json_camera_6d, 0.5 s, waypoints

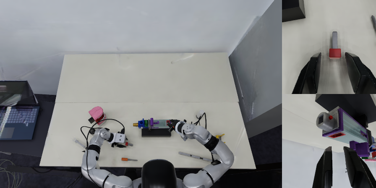R 152 151 1030, -42 -11 90, -70 67 -25, 16. L -90 279 1108, 68 43 59, -19 88 -43, 35. Camera 1138, -1 -45 -89
{"right": {"position": [0.152, 0.151, 1.030], "rotation": [0.574, 0.736, 0.360, -0.702, 0.668, -0.247], "gripper": 0.016}, "left": {"position": [-0.090, 0.279, 1.108], "rotation": [0.704, -0.183, -0.686, -0.189, 0.883, -0.429], "gripper": 0.035}}

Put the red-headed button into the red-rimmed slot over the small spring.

{"right": {"position": [0.151, 0.151, 1.030], "rotation": [0.575, 0.735, 0.360, -0.701, 0.669, -0.245], "gripper": 0.016}, "left": {"position": [-0.085, 0.287, 1.118], "rotation": [0.707, -0.186, -0.682, -0.190, 0.879, -0.437], "gripper": 0.036}}
